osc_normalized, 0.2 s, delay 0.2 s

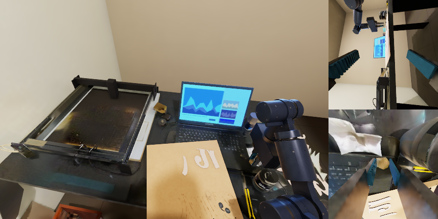R 521 -387 62, 0 1 -100, -100 8 0, 24. L 218 89 12, 72 -68 10, 12 -2 -99, 92. Base. Camera 152 3 687, 75 1 -66, 1 -100 1

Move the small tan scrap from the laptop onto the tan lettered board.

[0.000, 0.000, 0.000, 0.000, 0.000, 0.000, 0.63, 0.000, 0.000, 0.000, 0.000, 0.000, 0.000, -0.99, 0.000, 0.000, 0.000]
